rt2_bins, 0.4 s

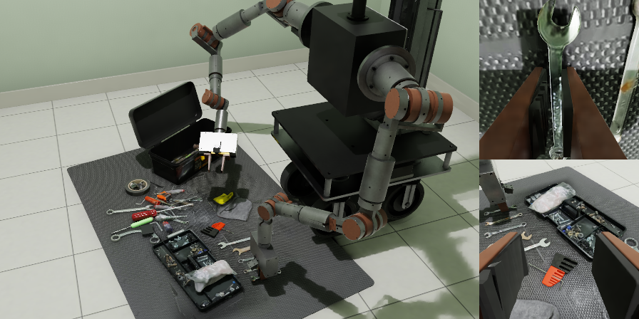R 405 -138 233, 37 78 -50, 91 -43 1, 40. L 360 241 21, 1 1 -100, 0 -100 -1, 8. Camera 871 1412 1381, -28 -78 -56, -94 34 0

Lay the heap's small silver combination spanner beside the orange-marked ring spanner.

0 128 128 128 128 128 128 115 128 128 128 128 128 128 148
